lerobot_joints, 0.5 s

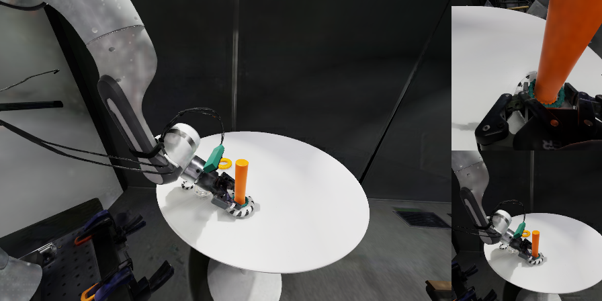R joints 1 32 -7 -129 -116 137 -19, 557 -176 37, 47 -69 -55, -82 -58 3, 65. Camera 251 -420 454, 60 63 -49, 72 -70 -1
{"j1.pos": 1.5, "j2.pos": 32.3, "j3.pos": -6.8, "j4.pos": -129.0, "j5.pos": -116.4, "j6.pos": 137.3, "j7.pos": -18.6, "grip.pos": 74}

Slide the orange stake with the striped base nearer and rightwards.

{"j1.pos": -0.7, "j2.pos": 28.8, "j3.pos": -8.0, "j4.pos": -134.5, "j5.pos": -123.3, "j6.pos": 139.5, "j7.pos": -13.0, "grip.pos": 29}
